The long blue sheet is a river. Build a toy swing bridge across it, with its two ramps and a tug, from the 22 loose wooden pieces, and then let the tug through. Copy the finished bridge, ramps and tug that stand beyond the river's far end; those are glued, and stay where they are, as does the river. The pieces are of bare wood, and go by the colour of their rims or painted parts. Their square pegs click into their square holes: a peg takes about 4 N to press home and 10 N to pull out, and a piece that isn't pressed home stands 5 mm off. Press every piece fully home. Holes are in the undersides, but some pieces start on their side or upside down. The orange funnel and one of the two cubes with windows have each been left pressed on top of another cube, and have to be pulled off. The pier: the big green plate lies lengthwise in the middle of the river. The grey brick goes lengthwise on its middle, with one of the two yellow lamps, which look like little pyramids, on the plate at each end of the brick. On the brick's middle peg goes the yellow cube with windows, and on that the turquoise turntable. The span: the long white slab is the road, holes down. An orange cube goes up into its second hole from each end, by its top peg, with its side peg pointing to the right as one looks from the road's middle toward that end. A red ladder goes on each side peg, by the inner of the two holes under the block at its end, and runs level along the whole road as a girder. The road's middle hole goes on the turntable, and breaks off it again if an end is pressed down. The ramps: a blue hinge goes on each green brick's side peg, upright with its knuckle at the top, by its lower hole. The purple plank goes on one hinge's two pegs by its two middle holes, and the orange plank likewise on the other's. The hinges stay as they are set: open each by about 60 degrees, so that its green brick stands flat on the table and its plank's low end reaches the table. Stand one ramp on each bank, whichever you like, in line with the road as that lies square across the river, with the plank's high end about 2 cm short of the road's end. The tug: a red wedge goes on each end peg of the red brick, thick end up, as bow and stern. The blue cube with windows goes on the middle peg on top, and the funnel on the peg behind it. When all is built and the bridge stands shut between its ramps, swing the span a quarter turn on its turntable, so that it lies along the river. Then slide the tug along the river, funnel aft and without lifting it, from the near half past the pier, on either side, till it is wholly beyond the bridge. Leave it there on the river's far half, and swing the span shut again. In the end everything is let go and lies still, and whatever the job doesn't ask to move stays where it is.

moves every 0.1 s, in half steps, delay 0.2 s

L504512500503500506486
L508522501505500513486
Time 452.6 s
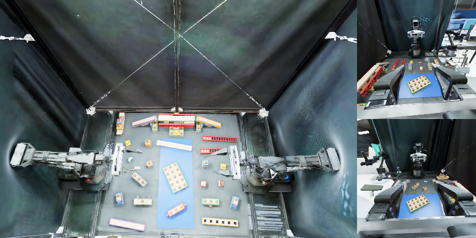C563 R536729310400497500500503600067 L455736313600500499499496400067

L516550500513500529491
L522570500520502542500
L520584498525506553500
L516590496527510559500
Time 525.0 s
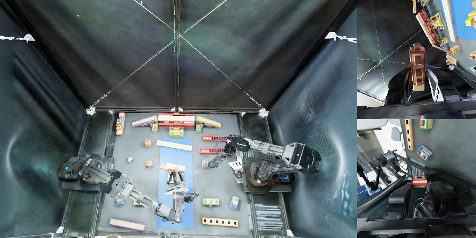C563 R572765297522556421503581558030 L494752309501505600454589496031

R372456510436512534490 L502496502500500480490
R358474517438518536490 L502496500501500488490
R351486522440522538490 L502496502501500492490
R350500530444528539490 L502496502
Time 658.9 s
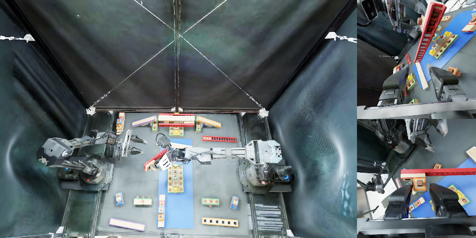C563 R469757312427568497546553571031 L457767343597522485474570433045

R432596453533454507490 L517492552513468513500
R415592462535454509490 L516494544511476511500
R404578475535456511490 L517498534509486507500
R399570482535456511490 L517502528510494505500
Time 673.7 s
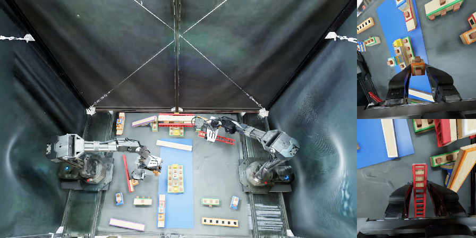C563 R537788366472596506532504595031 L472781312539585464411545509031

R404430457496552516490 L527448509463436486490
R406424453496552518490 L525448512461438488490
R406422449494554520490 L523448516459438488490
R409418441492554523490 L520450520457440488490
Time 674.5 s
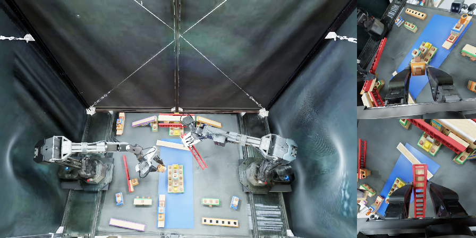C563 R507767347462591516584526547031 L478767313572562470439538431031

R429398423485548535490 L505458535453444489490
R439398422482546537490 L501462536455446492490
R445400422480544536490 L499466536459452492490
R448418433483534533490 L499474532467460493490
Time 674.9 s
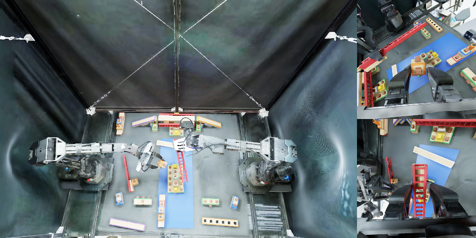C563 R495751332451585520587548509031 L479760317584551481469516406031

R451436443485528529490 L497480528473468493490
R455474468492516519490 L498484522480476496490
R455508488499506510490 L498486518484482496490
R462516500503502506490 L501490514492488497490
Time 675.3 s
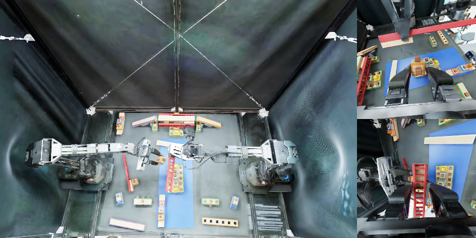C563 R488744323444580521580559490031 L478758320588547488485503401031

R472510503503500506490 L501494510496494500490
R482496502503498506490 L501496510
R488492501 L503494508
R492488499 L503494508
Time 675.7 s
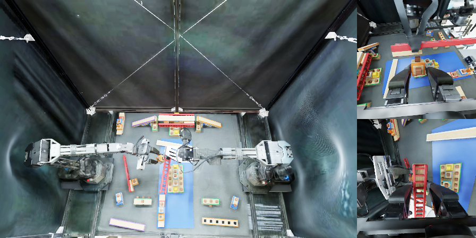C563 R484749323443580521580560489031 L478758320588546489488500401031

R494488501 L503494508
R494488501 L503494506
R494488499 L504494502
R494488501 L504492502
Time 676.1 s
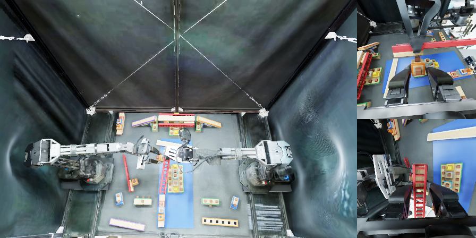C563 R484748323443579522579560490031 L477758321588546490489499401031

R496490502 L504494500
R498494500
hold
hold
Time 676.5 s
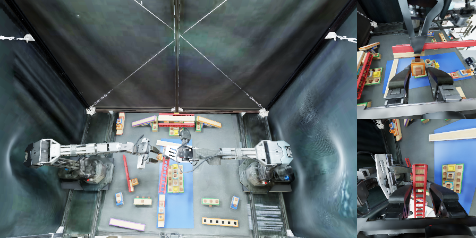C563 R483747323442578522579561490031 L478757322588546490490499401031

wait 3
R502504496500498498490
R503502492
R502504496500498496490
R502508496
R500508498
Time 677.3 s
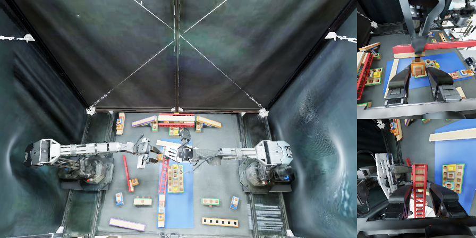C563 R483747323442578522579561491031 L478757322588546490490499401031

R500514500
R500516498500498496490
R500520500
R500520500501500494490
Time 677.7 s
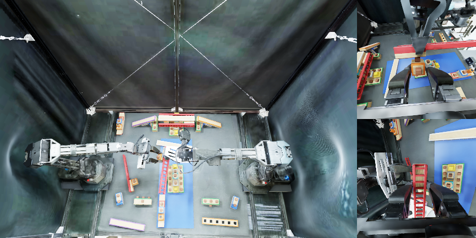C563 R483748322442579522579560491031 L478757322588546490490499401031

R500520500501500494490
R502520498501500494490
R500516498
R496526500 L502492498498498498490
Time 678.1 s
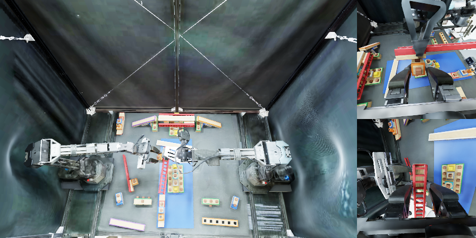C563 R483749322443579522580560491031 L478757322588546490489500401031

R492532501500502498490 L504486498496498496490
R490538499 L506482497496498496490
R488542499 L510474497497498494490
R492544499 L509476495497500494490
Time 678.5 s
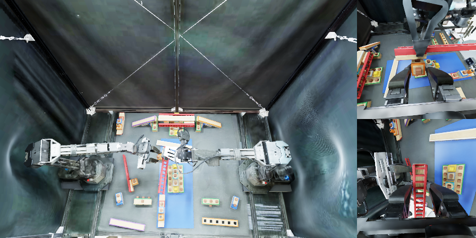C563 R482748323442578523579561491031 L478757322588546491491498400031

R492542495 L509476495499500494490
R494532497500500498490 L504486496500502496490
R496518498 L500496498502502498490
R500514502502500500490 L498500498
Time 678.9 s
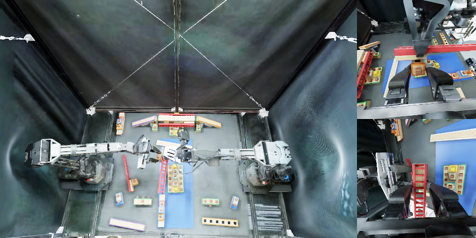C563 R482748323442578524578562491031 L478757322588546491491498400031

R502506502 L496504500502502500490
R502508502 L494506497
R504512502 L494506497
R504512500 L496504500
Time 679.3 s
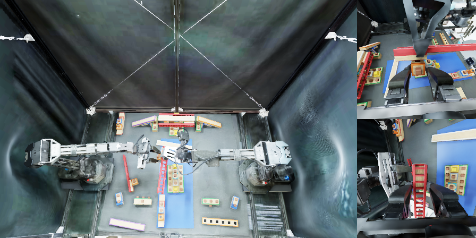C563 R481748323440577524577563492031 L478757322588546491490499400031

R504512502 L496504500
R504512500 L496504500
R504512502 L496504500
R504512502 L496504500
R504510500 L496504500
R502508498
R502506500
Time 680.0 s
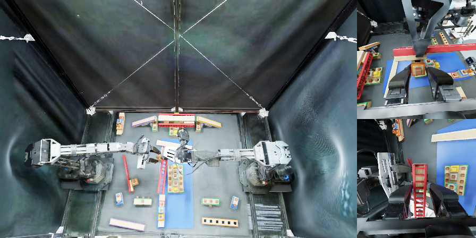C563 R481749323441577524578562492031 L478758322588546490490499401031

hold
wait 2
R508490501
R514480499
R520476500
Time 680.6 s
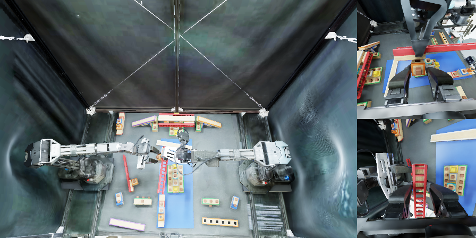C563 R482749323442578524579561492031 L477758322588546490489500401031

R522472498
R510482499
R498492498
R492500499
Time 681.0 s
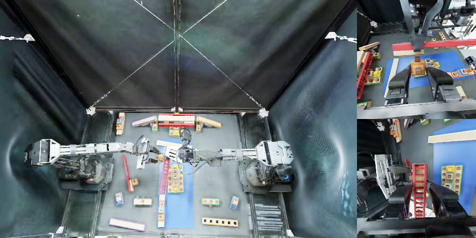C563 R484748323443578525579561491031 L477758322588546490489500401031

R488504499
R492502499
R494498499
R496494500
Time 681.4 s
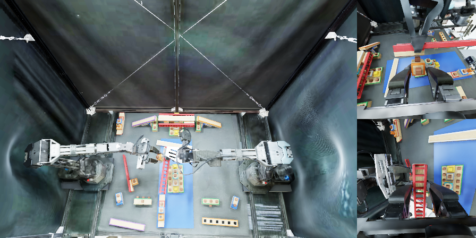C563 R483749323442578524579561491031 L477758322588546490489500401031

R496496500
R498494502
R496494500
R498494500
R498496500
hold
R498496500
R498496500
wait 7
R500500500
R498502498
R498506500
R498510500500500498490
R500516502
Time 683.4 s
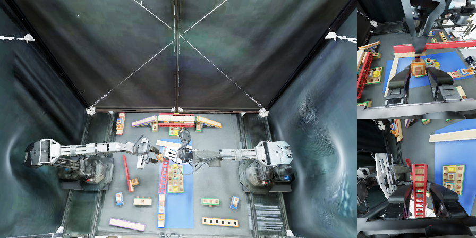C563 R483749323441577524578562492031 L477758322588547490489500401031

R498520500501502494490
R498522500501502494490
R498516502
R498516502
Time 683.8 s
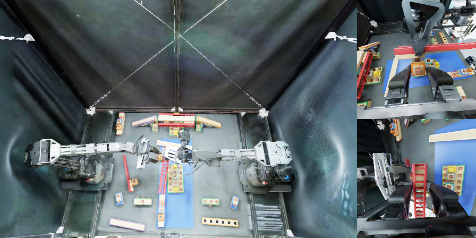C563 R483750323442578524579561492031 L477758322588547491489500401031

R500516500
R494522497 L504492498498500498490
R490528499 L506486497
R488536499498500498490 L510480497496498496490
R490536499 L512476497499498494490
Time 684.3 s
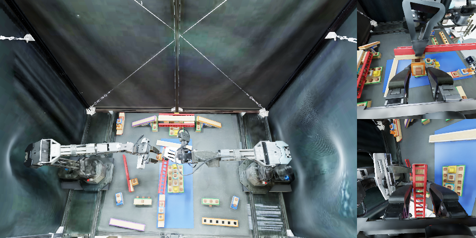C563 R481751323442578525578562492031 L477758322588547490490498401031

R494530499 L512476499499498494490
R496526498 L510476497499500494490
R500512498 L506486501502500496490
R500500500500500500490 L502494502504502498490
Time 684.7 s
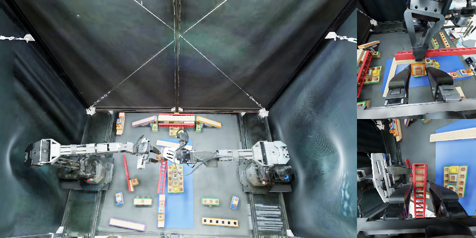C563 R481752323442577524578562491031 L477758322588547491490498400031

R502494500 L498500502
R504488502502500502490 L496506502506502501490
R504490502 L496506502
R502490502 L496506502
R502490502 L496506500
R504492502 L496506500
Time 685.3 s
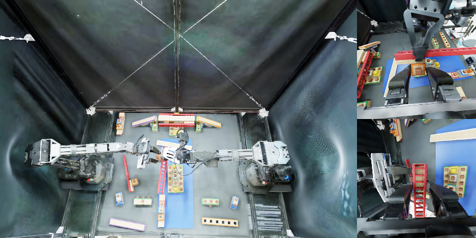C563 R481752323442577525578562492031 L477758322588546491490499400031

R502490500 L496506500
R502490502 L496506500
R502492500 L496508500
R502492502 L496506500
R502494500 L496508498
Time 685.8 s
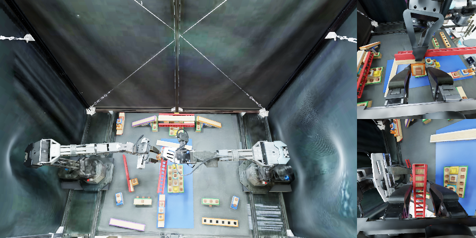C563 R481752323441577525578562492031 L477758322588546491490500400031

R502494500 L498508500
R502494500 L498506500
R502496500 L498506500
R502496500 L498508500
R502496500 L498508500
R502496500 L498506500
L498506500
